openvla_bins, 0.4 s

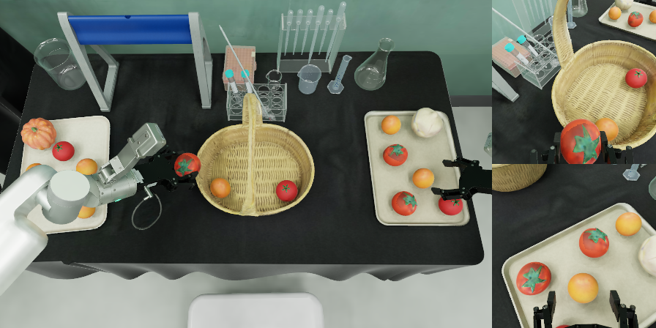R 450 30 812, -60 -8 80, 50 -81 29, 69. L -132 3 769, 65 -21 73, 58 76 -29, 50. Camera 857, -2 -35 -93

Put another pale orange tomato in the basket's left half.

125 129 137 128 128 129 255 134 127 127 126 132 123 33
